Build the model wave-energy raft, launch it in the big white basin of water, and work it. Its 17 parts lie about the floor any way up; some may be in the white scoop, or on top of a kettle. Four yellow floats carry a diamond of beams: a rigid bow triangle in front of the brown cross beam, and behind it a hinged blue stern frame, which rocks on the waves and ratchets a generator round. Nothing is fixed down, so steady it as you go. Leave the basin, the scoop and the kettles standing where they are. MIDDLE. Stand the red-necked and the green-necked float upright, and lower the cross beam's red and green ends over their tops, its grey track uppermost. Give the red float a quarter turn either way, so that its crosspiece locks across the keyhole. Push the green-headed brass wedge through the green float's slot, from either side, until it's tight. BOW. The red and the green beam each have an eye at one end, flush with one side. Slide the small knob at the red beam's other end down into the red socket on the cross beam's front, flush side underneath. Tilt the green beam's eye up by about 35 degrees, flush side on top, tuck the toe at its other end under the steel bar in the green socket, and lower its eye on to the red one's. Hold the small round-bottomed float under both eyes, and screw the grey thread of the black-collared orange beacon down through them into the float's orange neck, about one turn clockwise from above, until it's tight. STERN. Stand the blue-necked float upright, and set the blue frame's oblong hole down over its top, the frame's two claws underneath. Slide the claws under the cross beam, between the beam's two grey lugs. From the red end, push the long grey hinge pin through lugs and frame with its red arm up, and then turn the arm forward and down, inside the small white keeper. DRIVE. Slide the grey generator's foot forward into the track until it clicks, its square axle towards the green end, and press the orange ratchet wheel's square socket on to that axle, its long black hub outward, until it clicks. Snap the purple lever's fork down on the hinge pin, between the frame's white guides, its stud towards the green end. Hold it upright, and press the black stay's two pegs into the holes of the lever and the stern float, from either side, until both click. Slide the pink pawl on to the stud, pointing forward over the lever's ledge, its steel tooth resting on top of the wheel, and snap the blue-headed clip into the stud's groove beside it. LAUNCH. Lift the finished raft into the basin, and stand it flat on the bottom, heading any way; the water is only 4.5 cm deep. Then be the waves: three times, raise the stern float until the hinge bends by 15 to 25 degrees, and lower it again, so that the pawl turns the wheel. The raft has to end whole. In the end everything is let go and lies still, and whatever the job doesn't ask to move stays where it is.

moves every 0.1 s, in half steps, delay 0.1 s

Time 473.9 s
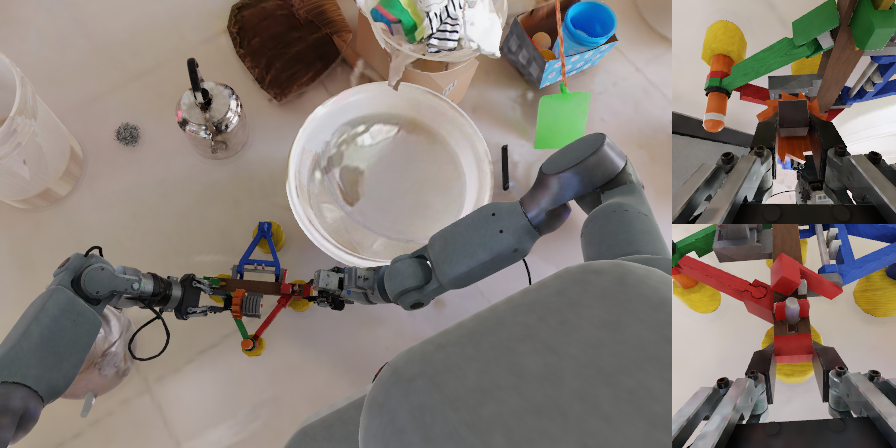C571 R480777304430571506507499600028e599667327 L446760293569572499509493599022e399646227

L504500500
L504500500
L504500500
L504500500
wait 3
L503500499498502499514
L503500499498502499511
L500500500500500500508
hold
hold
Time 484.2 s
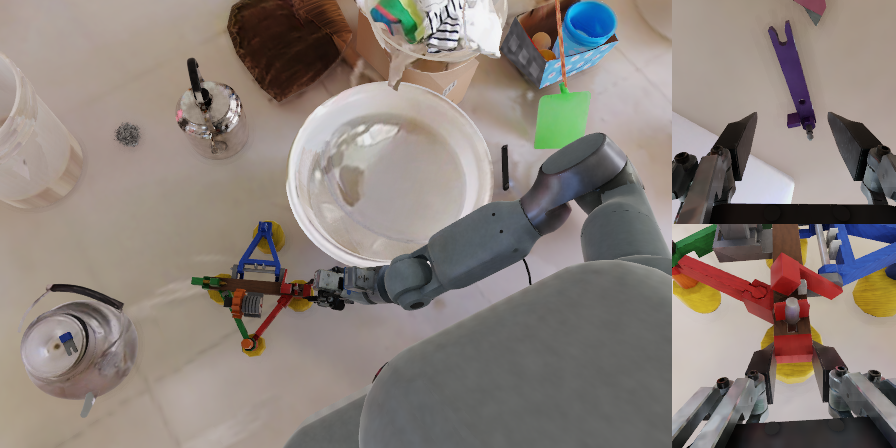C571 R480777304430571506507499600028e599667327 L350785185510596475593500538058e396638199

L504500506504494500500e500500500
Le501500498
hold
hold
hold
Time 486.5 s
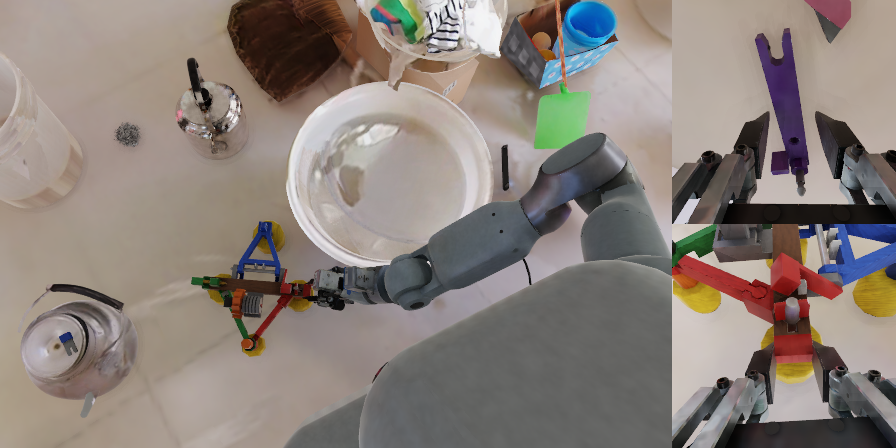C571 R480777304430571506507499600028e599667327 L351801183513597478588500547026e406662206

L497500503500500500474
L500502504500500500479
L499500502500500500479e497496503
L499500502500500500479
L500490506
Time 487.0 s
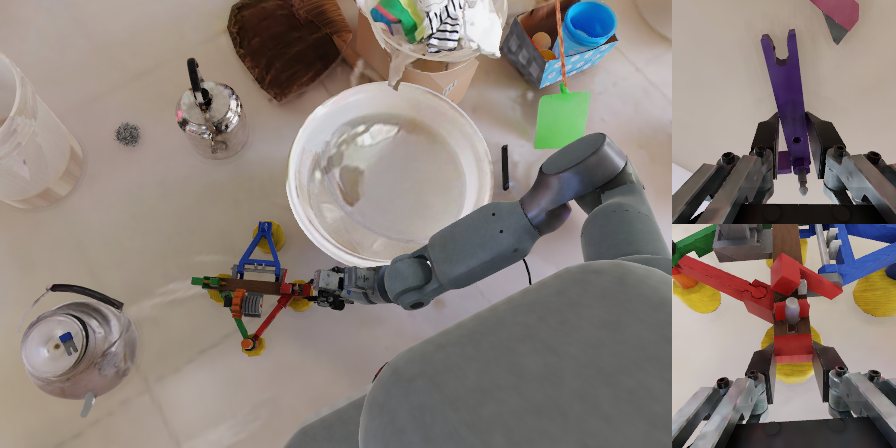C571 R480777304430571506507499600028e599667327 L351800183512597477588500548021e406662206

L497478512
L499470513
L503474514
L505478515
L500476515
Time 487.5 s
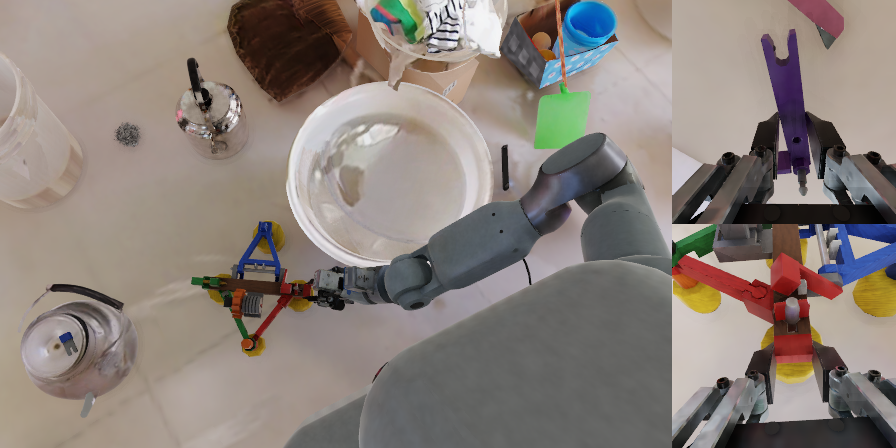C571 R480777304430571506507499600028e599667327 L350795186512597478588500547021e401652205

L498476516
L496478520
L499478519
L497476518
L498484510e492478510
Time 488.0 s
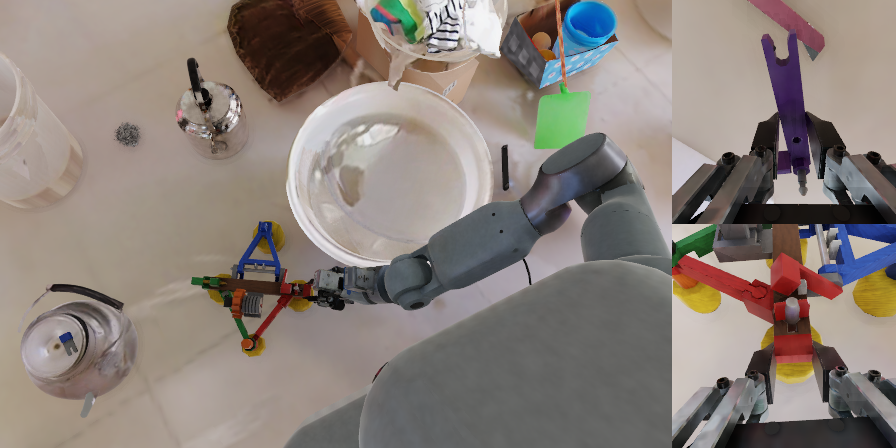C571 R480777304430571506507499600028e599667327 L349789190512597477588500547021e398646205

L500496504e495490513
L501500496
hold
hold
hold
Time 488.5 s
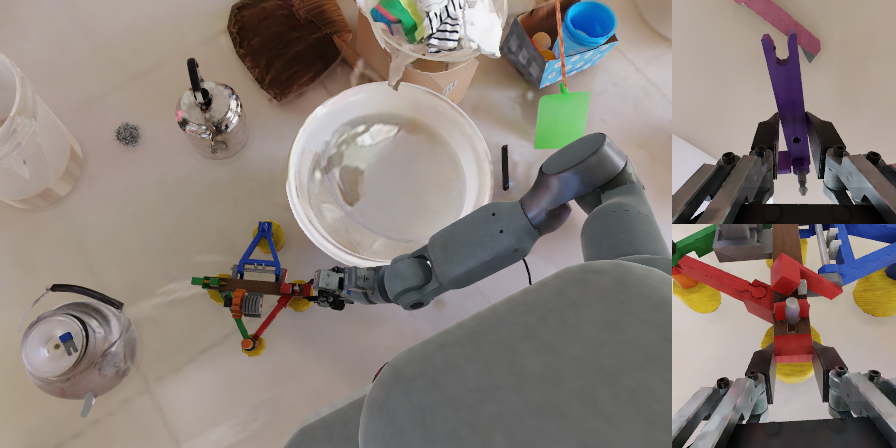C571 R480777304430571506507499600028e599667327 L349788191512597477588500547021e397644206

hold
hold
hold
R500500500500500500514
R500500500500500500511
R500500500500500500509
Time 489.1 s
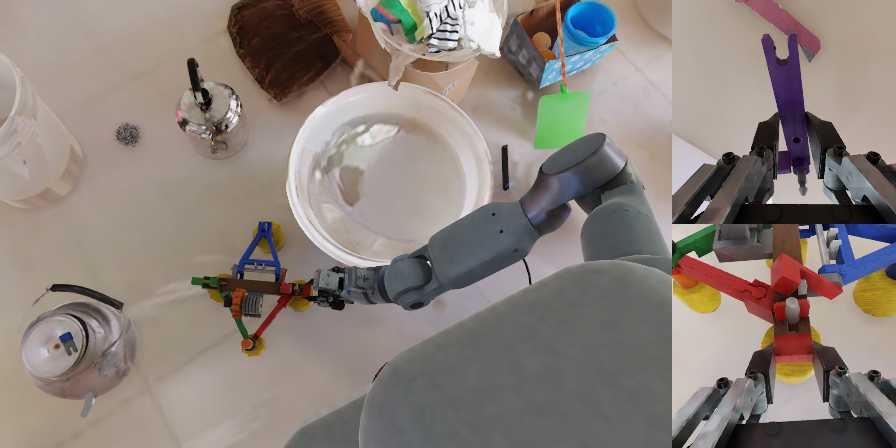C571 R480777304430571506507499600035e600667327 L349788191512597477588500548021e397644206

hold
hold
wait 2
R520482499
R537462497
R544460498500500500512
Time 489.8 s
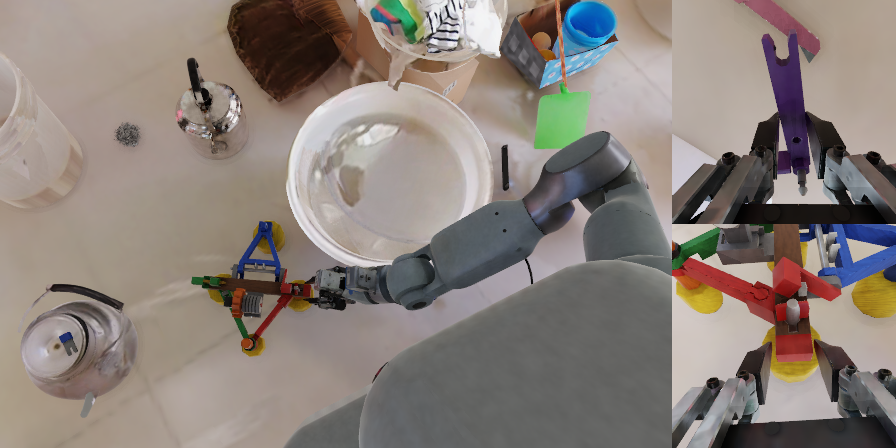C571 R482775304430571506508499600037e601666327 L349788191512597477588500548021e397644206

R537462493500500500512
R521478495500500500509
R508492497
hold
hold
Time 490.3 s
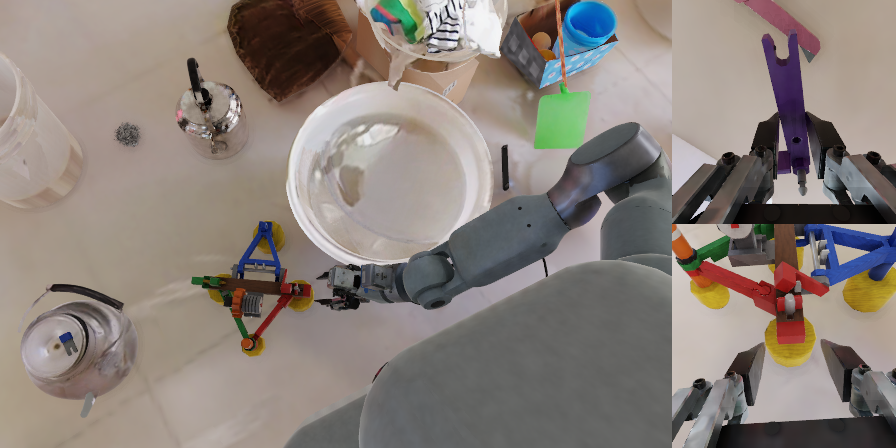C571 R487769303429571506508499600049e608661327 L349788191512597477588500548021e397642206

hold
L494494509504498501490e496490499
L484476537512494503490e492474499
L467450567520490504490e487454499
L456428590526484504490e484438498
L455414598533480504490e486430492
L458408595535476503490e489428485
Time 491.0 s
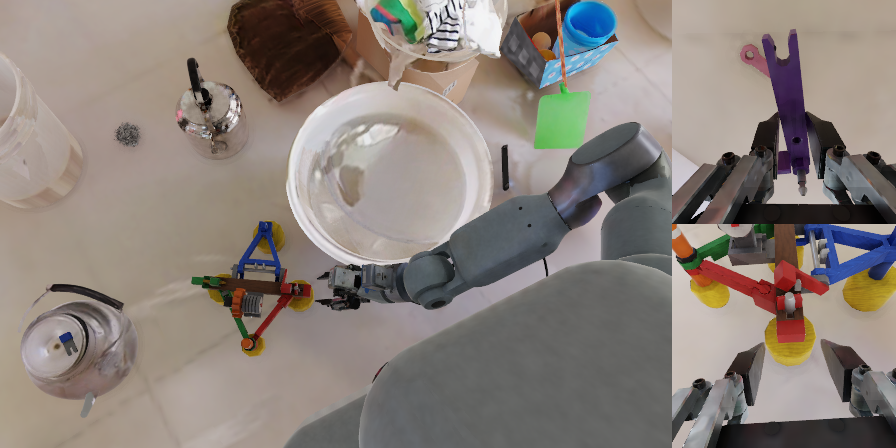C571 R488769303430571506508499600049e608661327 L341775210511599499582492557021e395633205

L466410581534476500490e494434476
L475420570532478500490e497444475
L485438550525482501490e499456476
L494462528515490500490e500472483
L503486510507496498490e501490492
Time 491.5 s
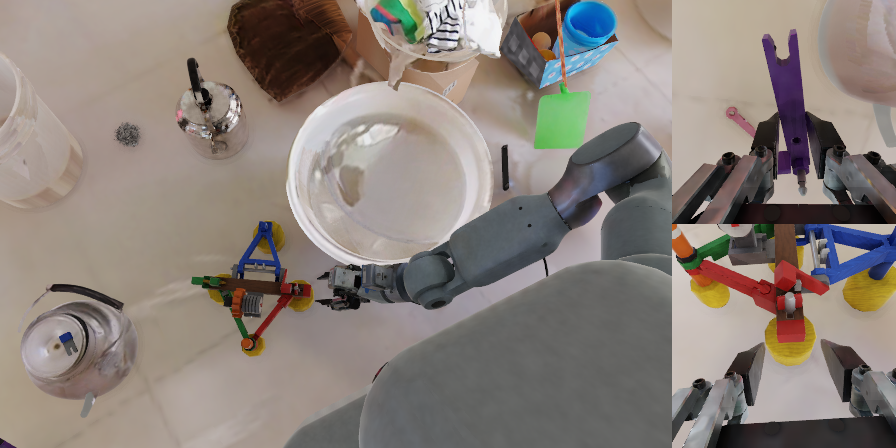C571 R488769303430571506508499600049e608661327 L335758225508597524572478566021e393621201

hold
L501502496
hold
hold
hold
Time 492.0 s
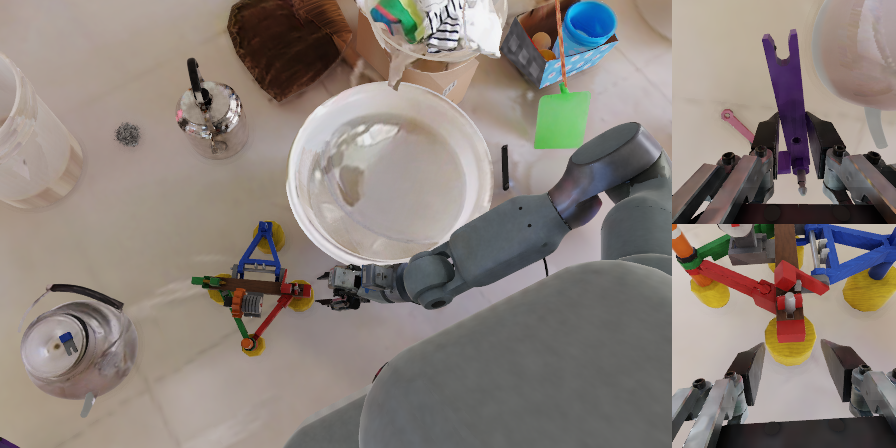C571 R488769303430571506508499600049e608661327 L335757226508596526571476566021e393620200

hold
L507498503503504499490e500500494
L523494507512512496490e503502482
L546486509524520492490e507504466
L568474501532528489490e510502452
L587458491536536486490e513500445
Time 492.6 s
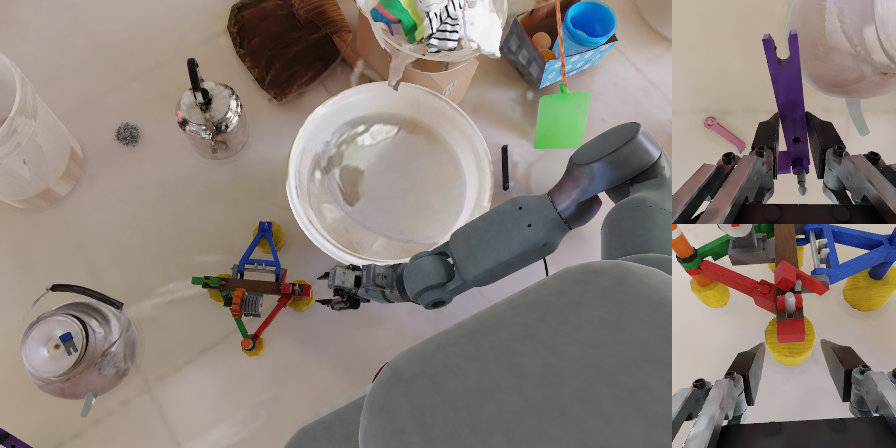C571 R488769303430571506508499600049e608661327 L343754229518590539578463550021e395620195

L601444473534542483490e516498444
L603436457533544483490e517494446
L595436445526542484490e516492453
L576446444516534487490e513490462
L547464463510520491490e509492478
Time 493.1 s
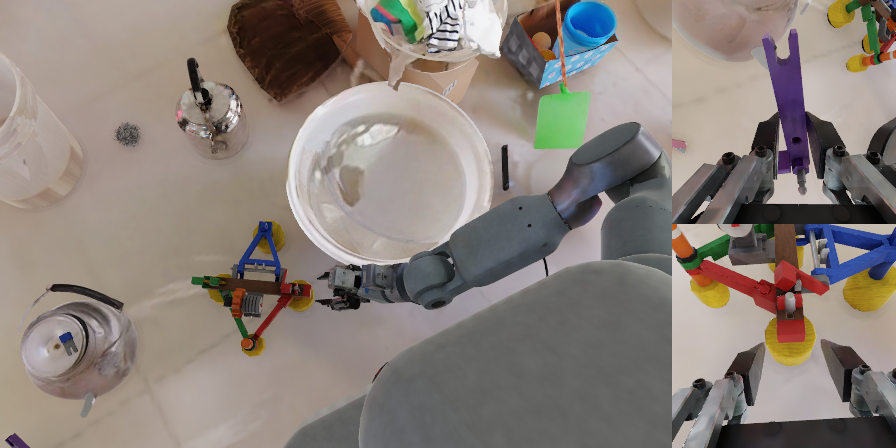C571 R488769303430571506508499600049e608661327 L368739218547575547582444508021e398619183

L518486488506508496490e503498493
L503498497
hold
hold
hold
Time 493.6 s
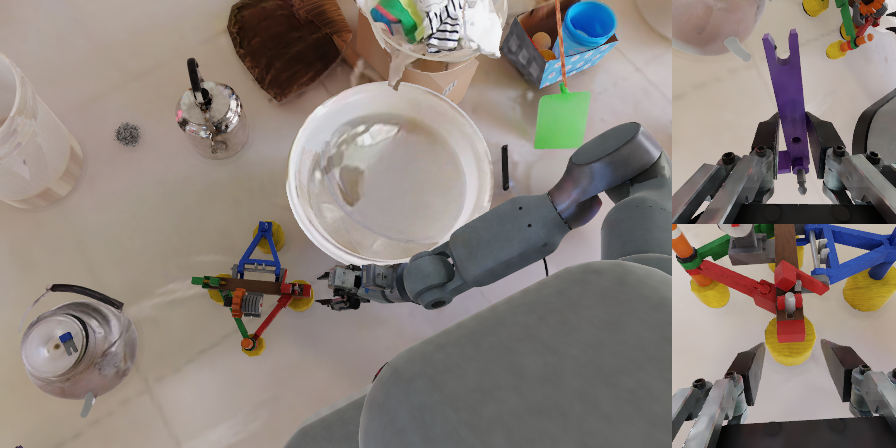C571 R488769303430571506508499600049e608661327 L370737216550573548582442503021e398620183

L515502538507504498490e498502506
L558506638526512493490e489518532
L626500766556522483490e479540569
L606496696541518484490e485534554
L657476720548518476490e488546568
L722434784570516465490e492564591
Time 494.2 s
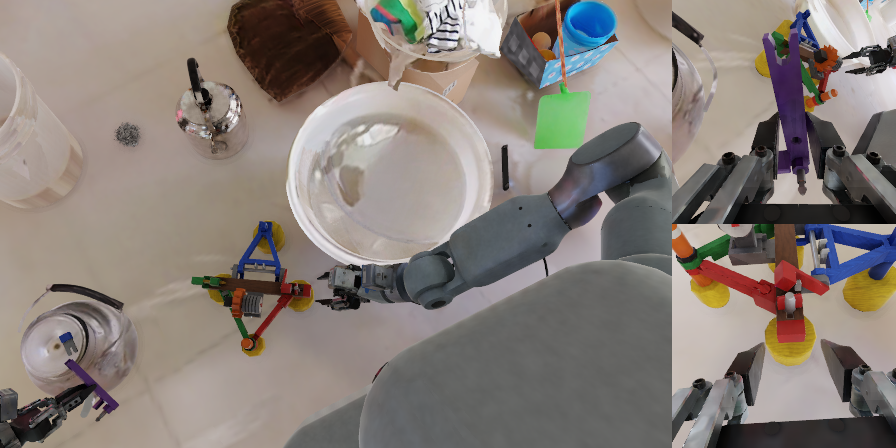C571 R488769303430571506508499600049e608661327 L390735260561549562575439475021e396627196

L696442725554518467490e492556581
L709408689549512461490e504558577
L723366699558498450490e513568582
L701388651543506457490e512558573
L664390596531504460490e517548556
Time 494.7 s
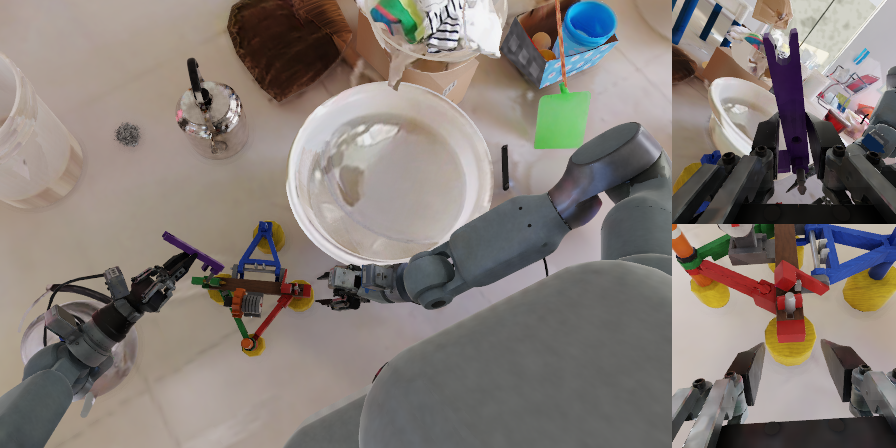C571 R488769303430571506508499600049e608661327 L448708318574488566547440436021e396641214

L623388587528492462490e520546549
L636390570525500463490e520546553
L556454522508500484490e510520519
L504496501
hold
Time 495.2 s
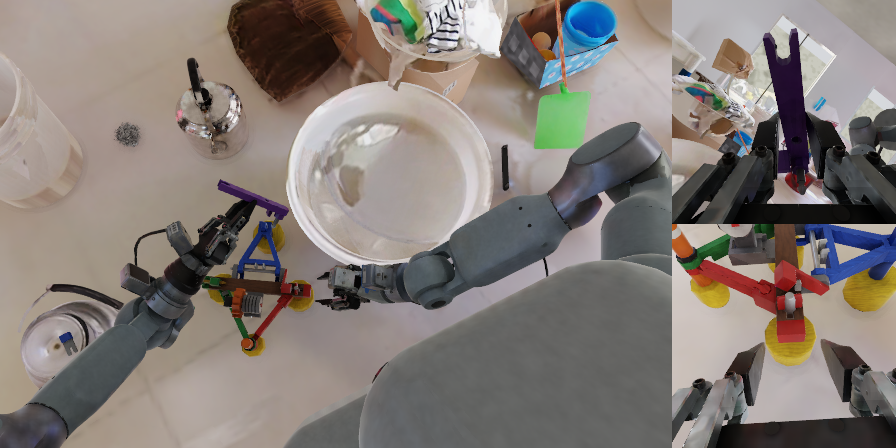C571 R488769303430571506508499600049e608660327 L466692330567466566538441429021e399649223

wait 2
R498496499497498501500e502498501
R489484500491498507500e509494499
R478466506486496514500e518488498
R471446514484494519500e524484499
R469428520482492525500e529478498
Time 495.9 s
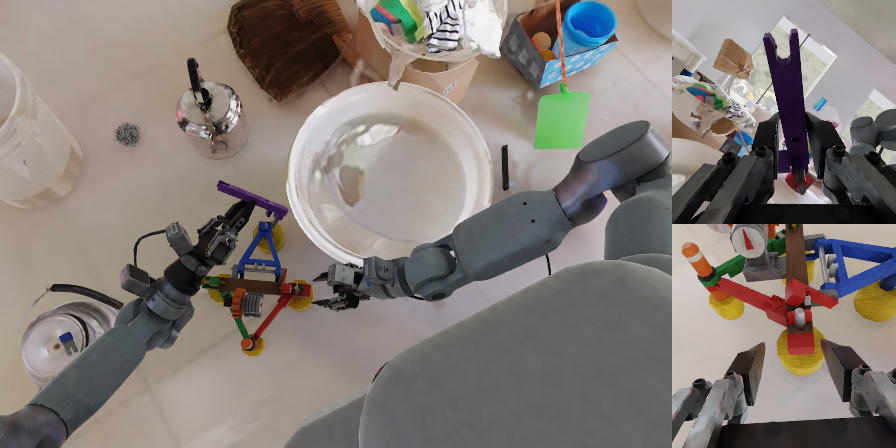C571 R485764302425566498504508600049e611659327 L466692330567466566539440430021e399649223

R470410523482488529500e531476497
R475400525484486530500e534474494
R483394526488484530500e533476493
R492398525493484529500e530476495
R499410523494486526500e526480495
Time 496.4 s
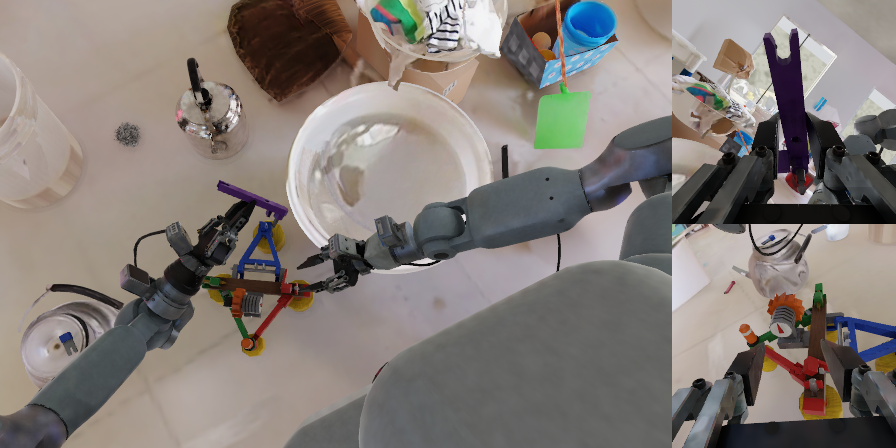C571 R478737304411540476483522596049e619653326 L466692330567466566539440430021e399649223

R505430519496488520500e519484495
R505458515499494513500e512490496
R502486511e505496498
R499498504
R499498504
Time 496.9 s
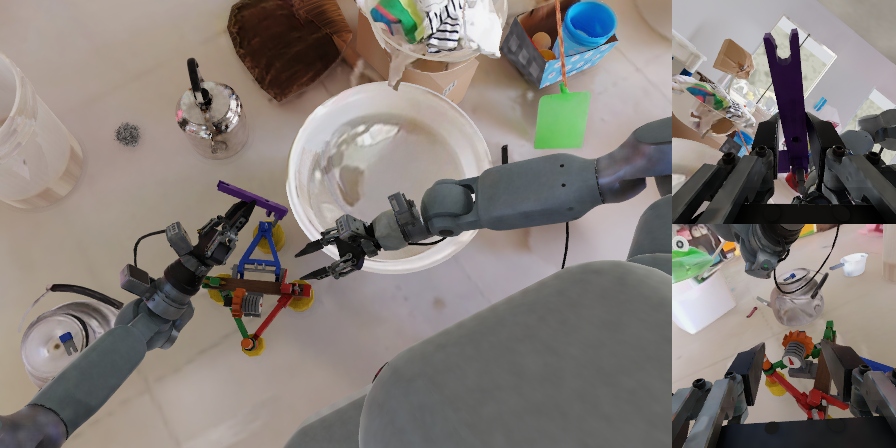C571 R479727306410531470476521595049e622650325 L466692330567466566539440430021e399649223

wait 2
R498498506496502499500e501504498
R496490516483504500500e504514491
R497472531464506503500e508526480
R499454551451510511500e512536468
R503428570443514519500e515540463
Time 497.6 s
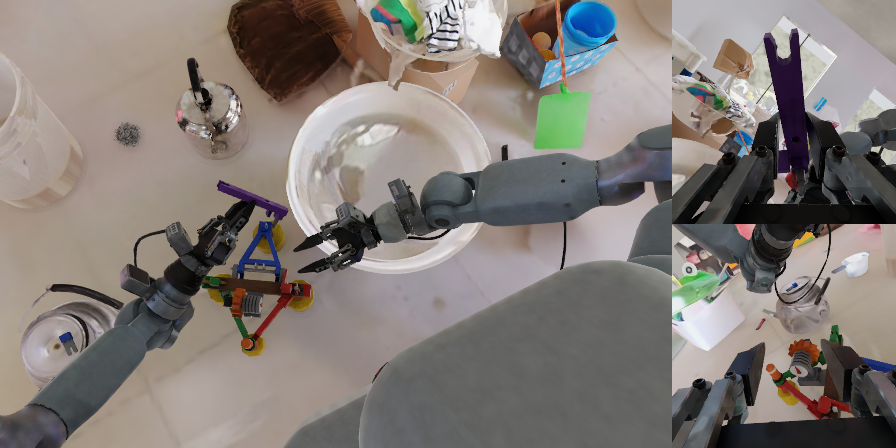C571 R479720311408520467478543588049e624654321 L466692330567466566539440430021e399649223

R514412585443516525500e516538459
R526404594450516530500e515534461
R533418586460514530500e513526466
R526448560477510521500e509518478
R511482526491506507500e504508491
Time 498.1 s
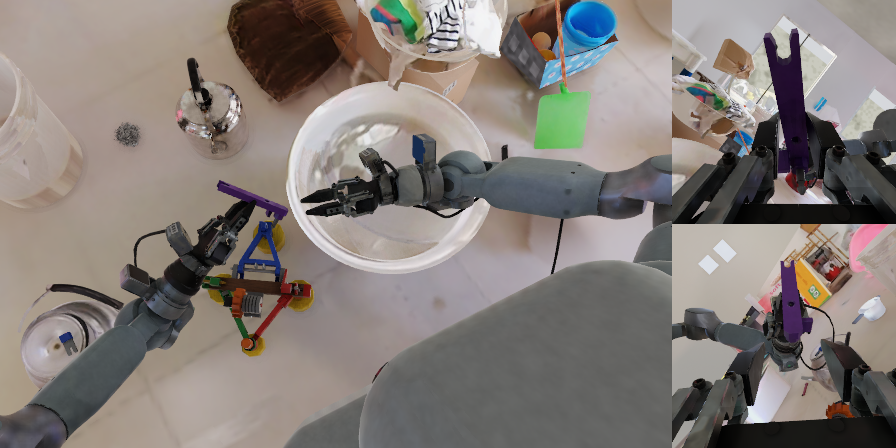C571 R484699330404486476473568568049e627661314 L466692330567466566539440430021e399649223

R502498505
hold
hold
hold
R474498494497500503488
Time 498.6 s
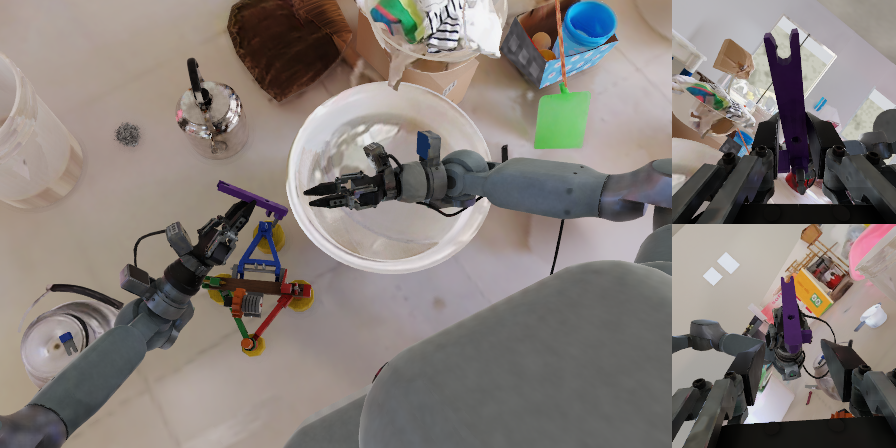C571 R485698330404485477473569567049e626663313 L466692330567466566539440430021e399649223

R454494491493498506488
R448492486493498508491
R460496493496500505500
R472498495
R477498498
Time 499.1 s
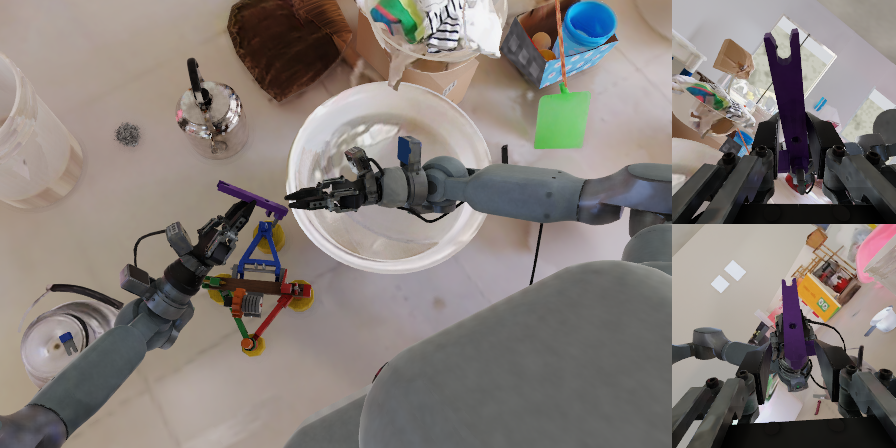C571 R475697328405480477470571564037e621667314 L466692330567466566539440430021e399649223

R478496496
R481498495
R483498493
R485498494
R488498493
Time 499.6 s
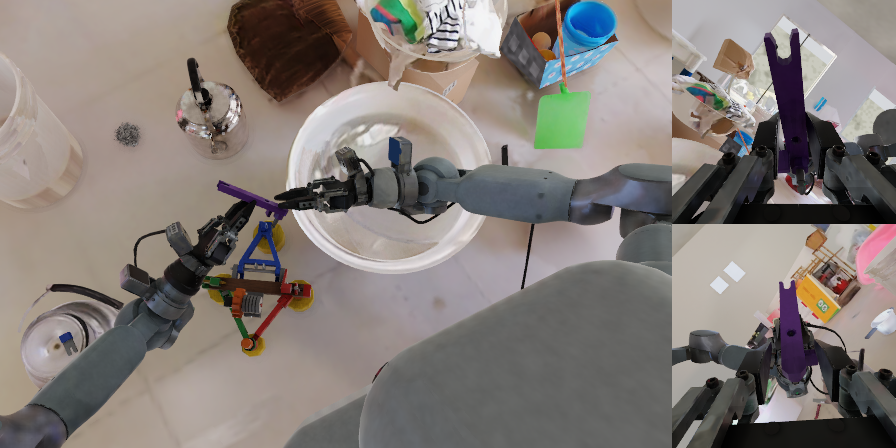C571 R471696328405480478470571564037e619668314 L466692330567466566539440430021e399649223

R488498493
R488498493
R487496495
R491498494499498502462
R495498496499498502462
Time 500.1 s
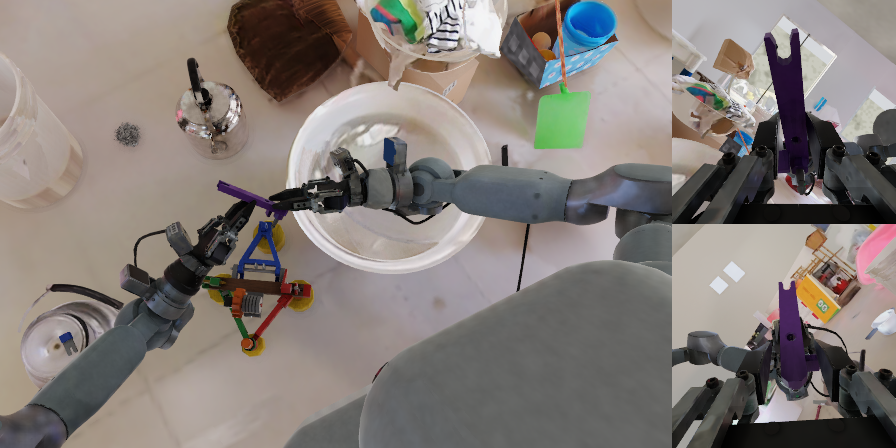C571 R469695327405480478470571564026e618669315 L466692330567466566539440430021e399649223

R499502497500500500474
R499502497500500500481
R499502497500500500481
R499502497500500500481
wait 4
L499500502500500500514
L500500500500500500511
L500500500500500500508
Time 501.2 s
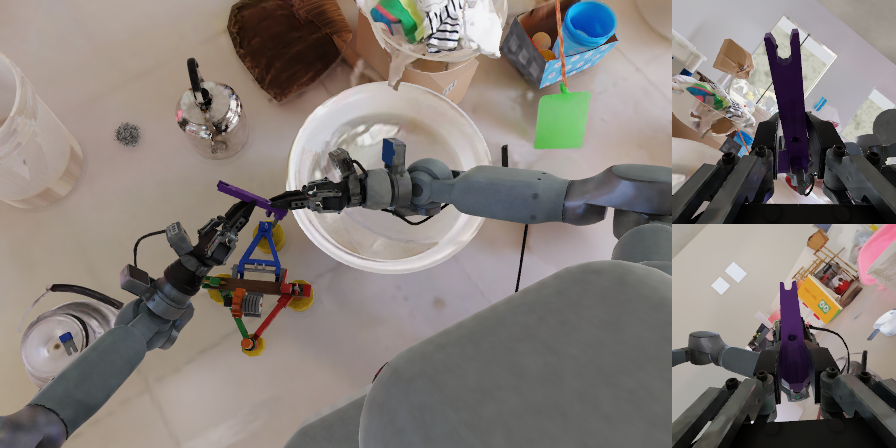C571 R469696327405479478470571564019e617669315 L466692330567466566539440430025e399649223

R501498503
R500496504
R501498503
hold
L494502493501500498506
L486506486501500498506
L482512485500500500505
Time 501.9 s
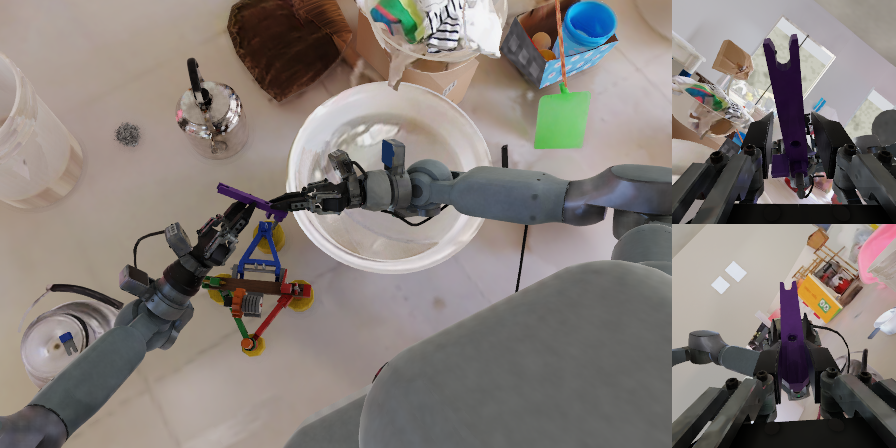C571 R469696327405479477470571564019e617670314 L465692329567465565538440429034e399649222

L482512485
L484508487e503510475
L485508488e504512474
L485508490
L489506489
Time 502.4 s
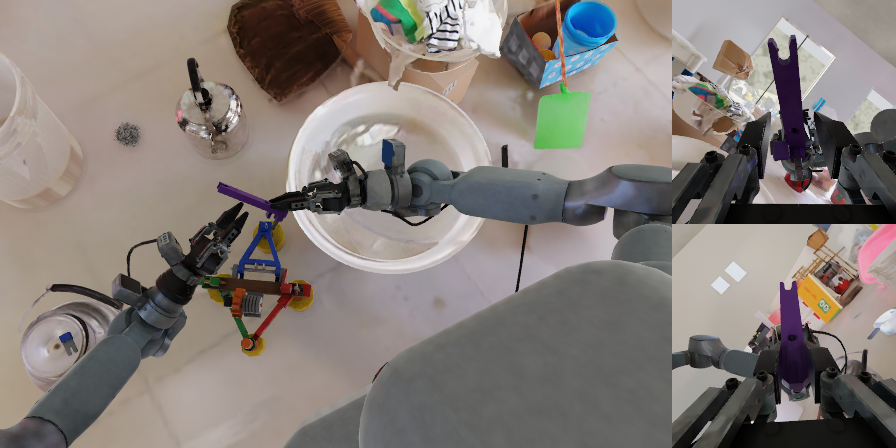C571 R469696327405480477470571564019e617670314 L461694326567465566538441429035e400651218

L491506490
L490506492
L490506492e503510482
L492506493e504512480
L490506494500500500524
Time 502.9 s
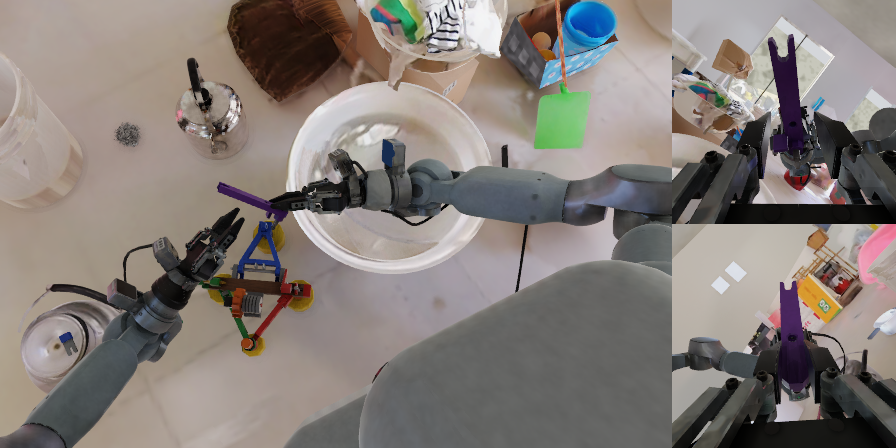C571 R469696327405479477470571564019e617669315 L460695324567465565538441429035e400651217

L492506493499500502524
L492506493499500502516
L493504491
L495506491e504510484
L492506493e505512483
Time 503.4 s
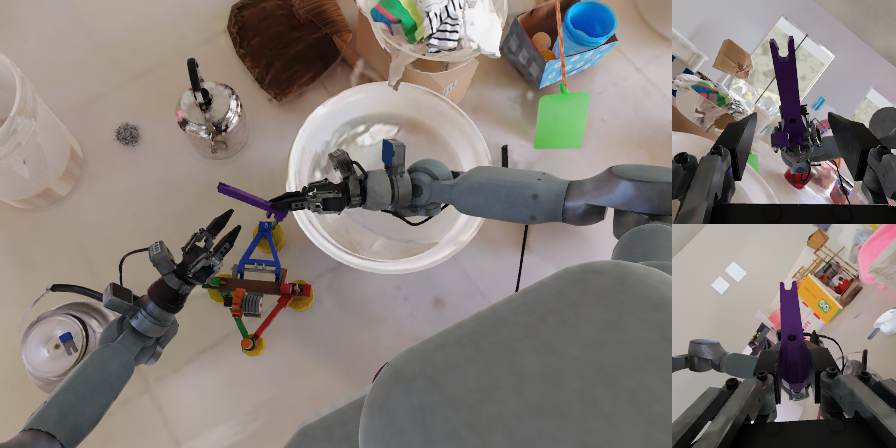C571 R469696327405479477470571564019e617669315 L458695322568465565538441429058e400652215

L490506494
L490506494
L496504494
L497502497
hold
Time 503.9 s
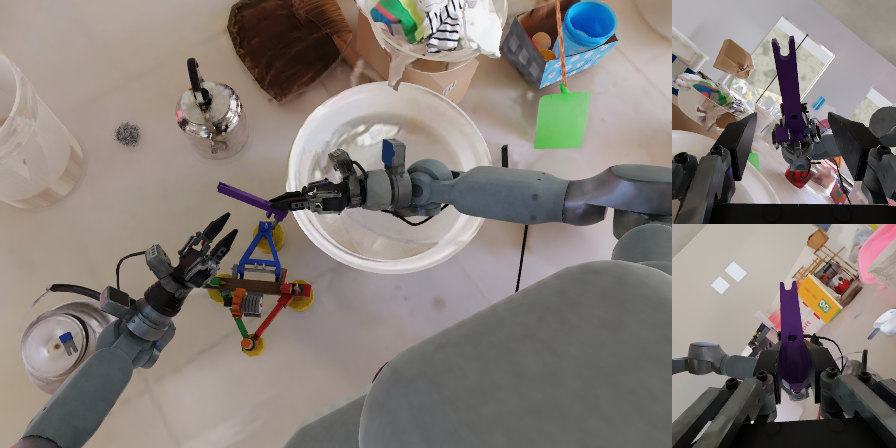C571 R469696327405479477470571564019e617669315 L457696321567465565538441429058e401653213

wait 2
R498492499504498501490e498496506
R495476496517494505490e493486517
R494456489538486506490e489472532
R496438483556480511490e486456548
R499426480570474514490e482442557
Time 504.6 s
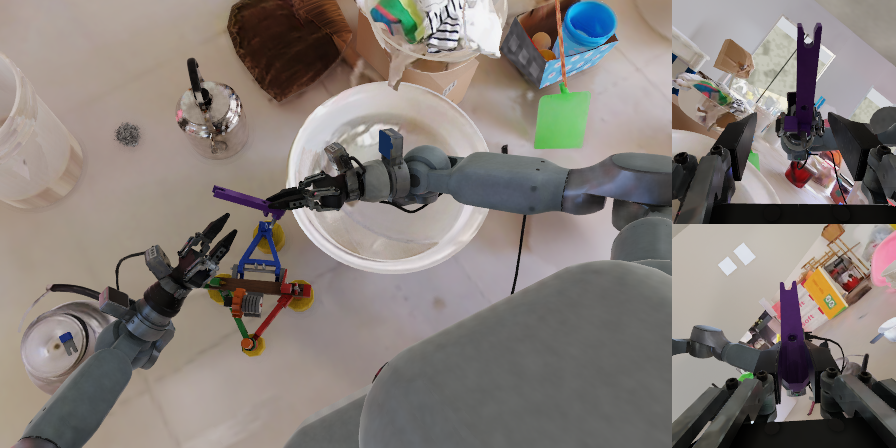C571 R468690325407481467462556574019e616665319 L456696321567465566538441429058e401653212

R508434475580468514490e480428561
R517444479587466515490e483418560
R529460488590462512490e485408554
R541476499590460507490e490404548
R550488520589462503490e496402537
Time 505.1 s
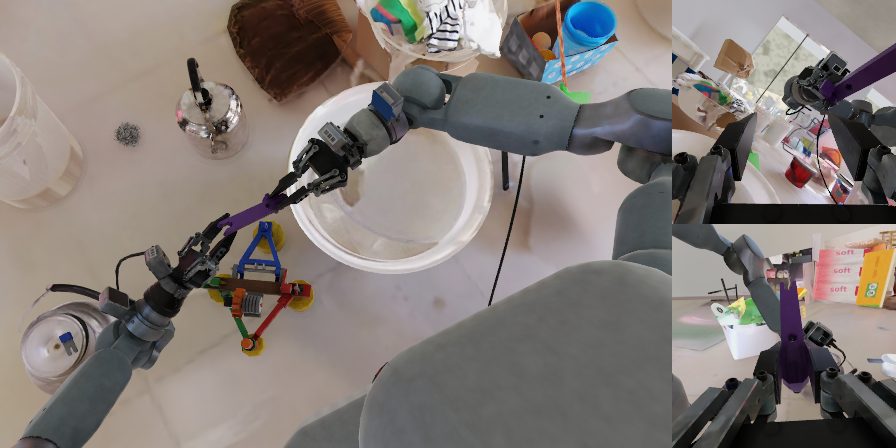C571 R475677320427514434432484572019e612644333 L456696321567465566538441429058e401653212

R555498536584466499490e500406528
R554498549572470496490e502414518
R549500551560476495490e502428511
R538500545545482496490e504446506
R526498527527490496490e501468503
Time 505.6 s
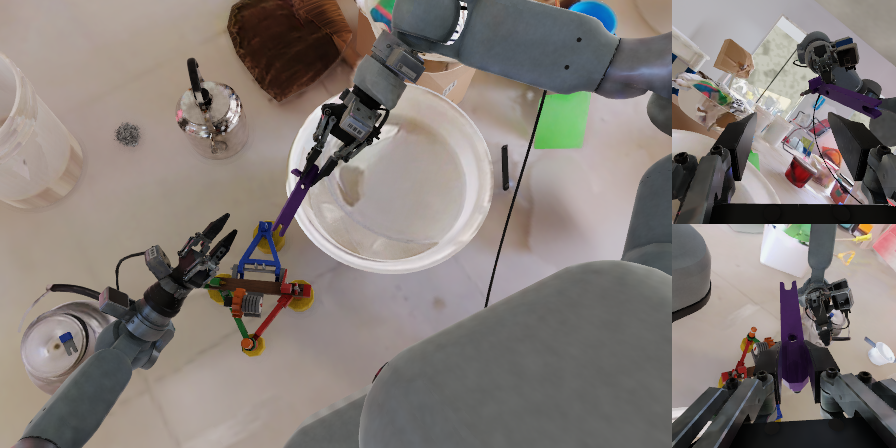C571 R487678330443554438418454535019e611627338 L456696321567465565538441429058e401653212

R511500511511496498490e500488500
hold
R501504498
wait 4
R498504499e495500502
R496516499503498497490e492500503
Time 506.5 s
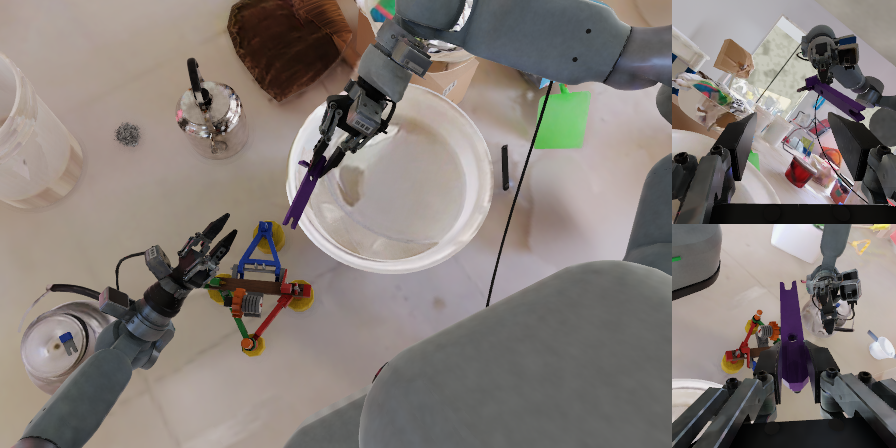C571 R489678333446560441417453529019e612623339 L456696321567465565538441429058e401653212

R494530498507498494490e487502506
R492544499512496492490e482502508
R493558497514494491490e479502509
R491568494519492490490e474500511
R493578495522490487490e470500512
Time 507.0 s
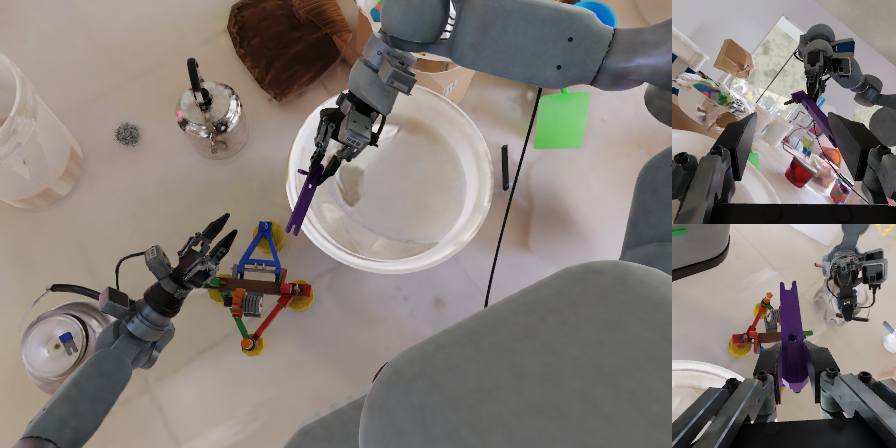C571 R488689333452569446413455521019e608624340 L456696321567465565538441429058e401653212

R493582497527488487490e465502512
R489586500530486488490e463502513
R491588501531484491490e458500514
R491588501533480492490e456500513
R489584506535478492490e452502513
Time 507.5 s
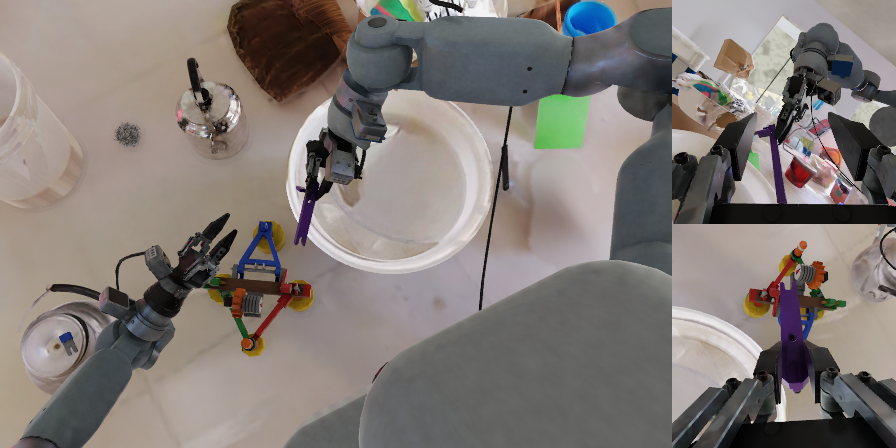C571 R486714335467588465407463495019e597624344 L456696321567465565538441429058e401653212

R481578505538474496490e448502512
R478572506539470498490e446500511
R473564502539468500490e445500509
R469558503538466502490e446500507
R463550496537462504490e444500506
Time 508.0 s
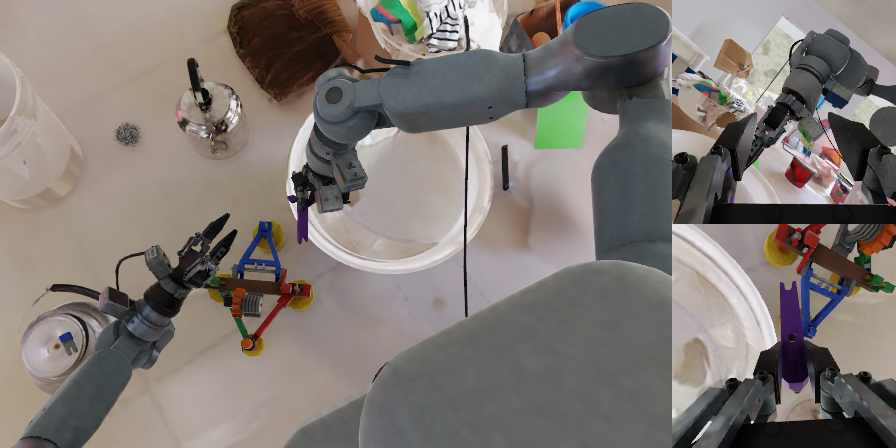C571 R480732339474596491413472459019e585624346 L456696321567465565538441429058e401653212

R459542490534458507490e445500504
R453534482533456509490e447498503
R454530475531456508490e448500501
R452524464528456511490e449500499
R451520460525456512490e451498498
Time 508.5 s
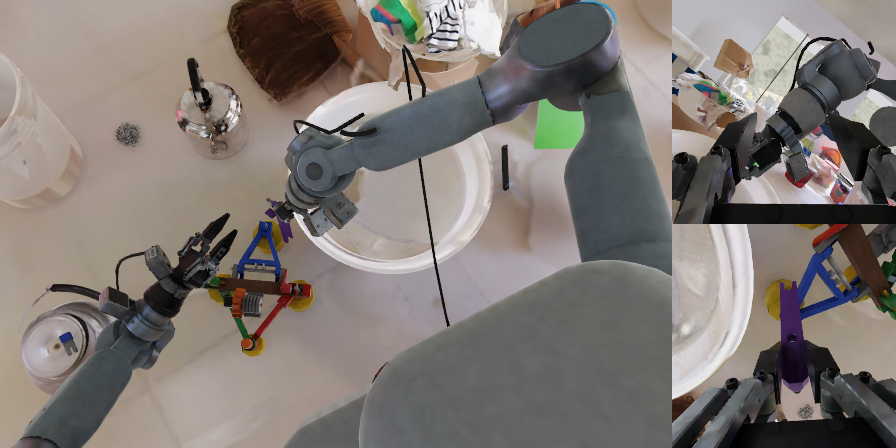C571 R469740336467594508436483425019e573624347 L456696321567465565538441429058e401653212

R457518451522456509490e454498497
R460514448520456508490e457498496
R465512446516460508490e461498495
R472512446514464508490e465498495
R477508450512466507490e470498495
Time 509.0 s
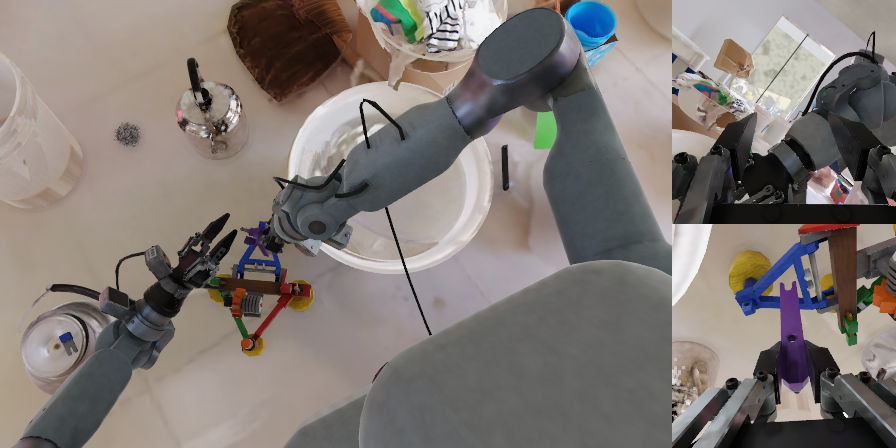C571 R457744323454588510473497404019e561624346 L456696321567465565538441429058e401653212

R481506454509470506490e475498497
R486506464507478505490e480498496
R491504473505484504490e484498496
R497502481501490503490e492498499
R497500492e496498499
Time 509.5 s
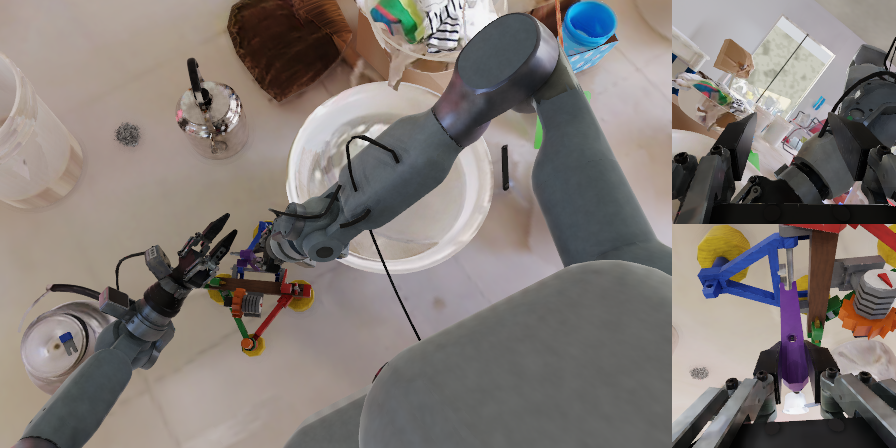C571 R454745314449586506491502400019e557624345 L456696321567465565538441429058e401653212

R496498499
hold
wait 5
R500506500
R498510499
R498512499
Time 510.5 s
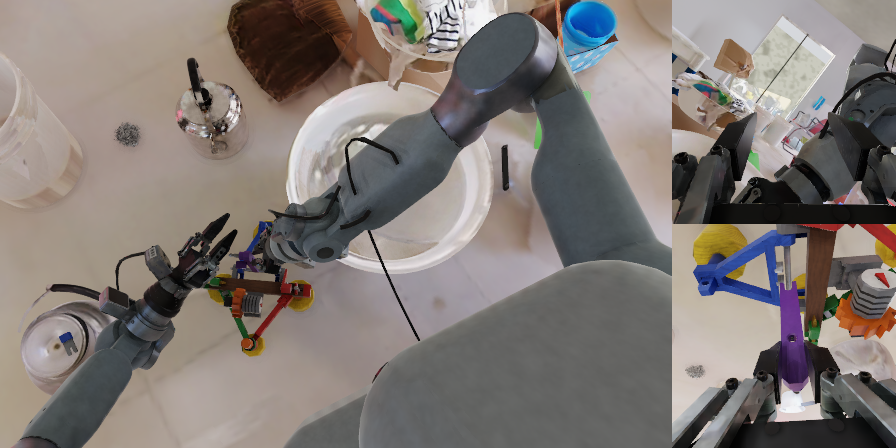C571 R454746314449586506492502400019e556625345 L456696321567465565538441429058e401653212

R499512497501500498490e509528499
R498512499e513532499
R498512499
R499508504498500499490
R501506503
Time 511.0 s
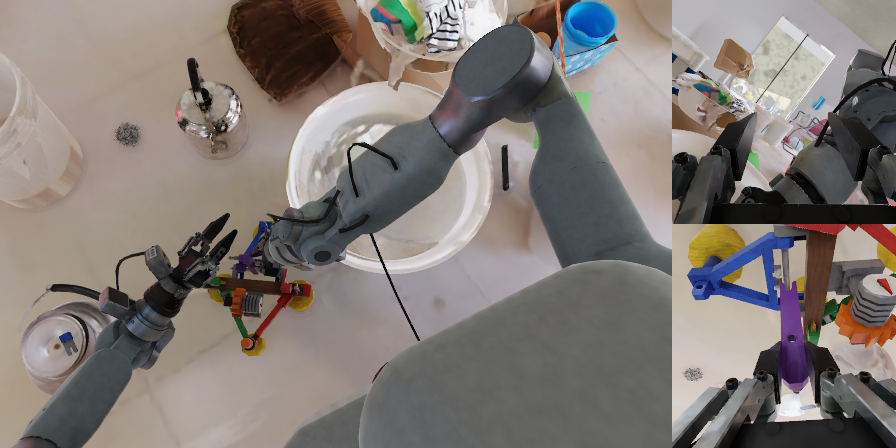C571 R453748314449586505492502400019e557629345 L456696321567465565538441429058e401653212

R500502504e508510501
R501502503e508510501
R503500503
R503500503
hold
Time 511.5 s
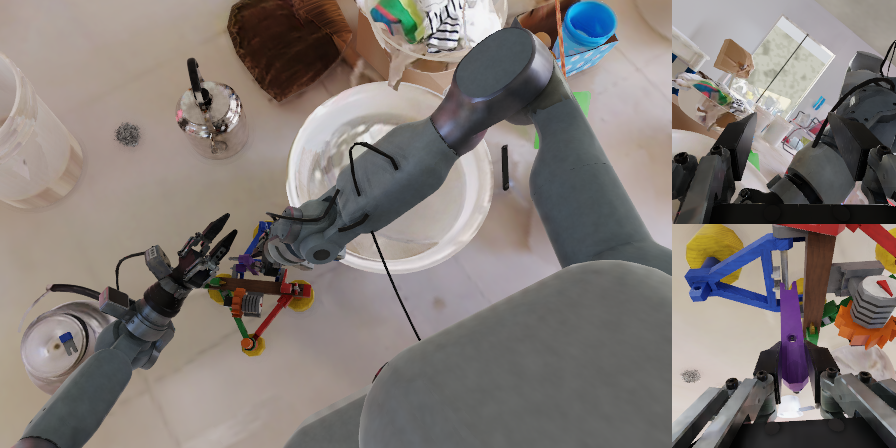C571 R453749314449586505492501400019e558630344 L456696321567465565538441429058e401653212

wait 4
R499506502500500500505
R501510503
R500512504
R500512504
R500512504e511526498
R501514503e514530497
